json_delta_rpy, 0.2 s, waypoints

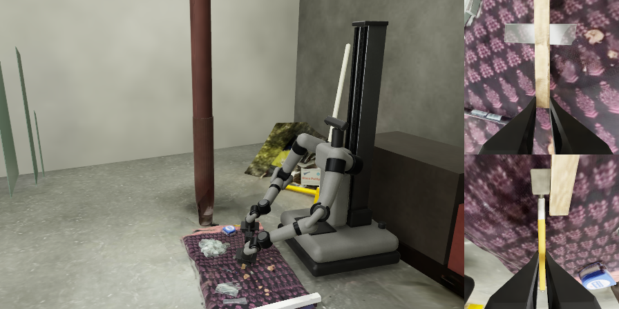R 387 -175 38, -8 -20 -98, 93 -36 0, 8. L 491 61 24, 2 -43 -90, -92 35 -19, 18. Camera 967 1696 1116, -24 -93 -29, -97 25 0

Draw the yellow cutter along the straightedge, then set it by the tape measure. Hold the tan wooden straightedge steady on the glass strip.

{"right": {"position": {"x": -6.4, "y": -26.5, "z": -2.1}, "rotation": {"roll": -0.4, "pitch": -0.2, "yaw": 0.1}, "grip": 0.00}, "left": {"position": {"x": -1.9, "y": 2.2, "z": -2.9}, "rotation": {"roll": 0.7, "pitch": 1.0, "yaw": 0.0}, "grip": 0.00}}
